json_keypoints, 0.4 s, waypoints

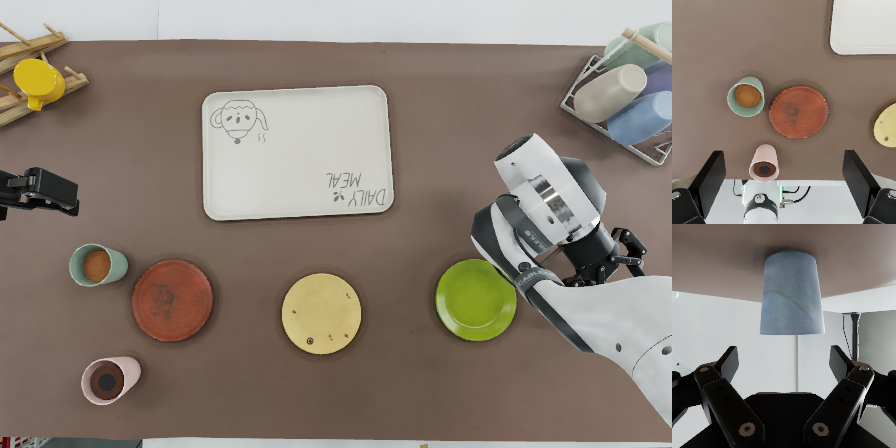R 408 -508 103, -70 -65 -31, 68 -73 1, 87. L 525 361 327, -12 -4 -99, 4 -100 3, 88. Camera 443 -1 862, 12 -1 -99, 0 -100 1
{"right": {"points": [491.0, -429.7, 139.8, 371.1, -468.5, 102.4, 443.9, -547.0, 103.8]}, "left": {"points": [539.5, 365.5, 446.4, 527.6, 307.5, 329.0, 523.0, 414.9, 325.7]}}

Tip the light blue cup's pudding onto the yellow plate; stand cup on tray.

{"right": {"points": [491.2, -431.2, 140.1, 372.5, -472.9, 102.1, 447.4, -549.4, 102.8]}}
